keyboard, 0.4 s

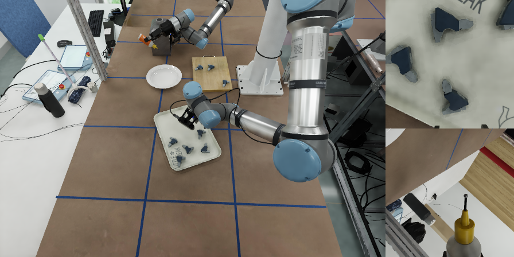R -263 746 1154, -78 16 -60, 32 -72 -61, 37. L 43 940 714, 15 97 19, -79 0 62, 54. Camera 1015, 0 81 59, 100 0 0

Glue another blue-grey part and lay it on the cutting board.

R> x36 L> a1 f11 s3 x1
